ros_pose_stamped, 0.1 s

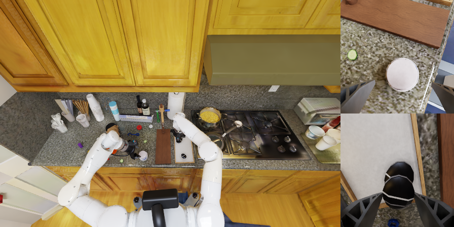R 600 -148 61, 20 -7 -98, 30 95 0, 42. L 461 182 97, 13 -45 -88, -96 -29 1, 77. Camera -87 -37 1111, 67 -4 -74, -6 -100 -1
right_pose: {position: {x: 0.6000, y: -0.1484, z: 0.0612}, orientation: {x: 0.150, y: 0.983, z: -0.017, w: 0.105}}
right_gripper: {position: 0.0418}
left_pose: {position: {x: 0.4609, y: 0.1816, z: 0.0972}, orientation: {x: 0.779, y: -0.579, z: 0.193, w: 0.147}}
left_gripper: {position: 0.0765}

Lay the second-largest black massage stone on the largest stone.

right_pose: {position: {x: 0.6007, y: -0.1470, z: 0.0592}, orientation: {x: 0.151, y: 0.983, z: -0.016, w: 0.106}}
right_gripper: {position: 0.0000}
left_pose: {position: {x: 0.4609, y: 0.1815, z: 0.0971}, orientation: {x: 0.779, y: -0.579, z: 0.193, w: 0.146}}
left_gripper: {position: 0.0780}
